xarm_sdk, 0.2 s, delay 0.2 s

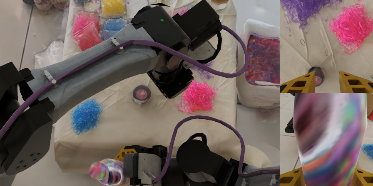R 90 57 288, -2 95 -32, 100 5 8, 47. L 281 -30 306, 7 -10 -99, -79 -62 1, 25. Camera 1 3 1080, 31 3 -95, 6 -100 -1
right.set_servo_cartesian([90.0, 57.2, 287.8, 166.8, -70.8, 105.3])
right.set_gripper_position(430)
left.set_servo_cartesian([281.5, -30.0, 305.9, 179.4, -7.2, -51.8])
left.set_gripper_position(233)

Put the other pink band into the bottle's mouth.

right.set_servo_cartesian([89.9, 57.2, 287.7, 167.0, -70.8, 105.1])
right.set_gripper_position(32)
left.set_servo_cartesian([285.5, -31.8, 260.2, 179.5, -1.7, -49.8])
left.set_gripper_position(234)
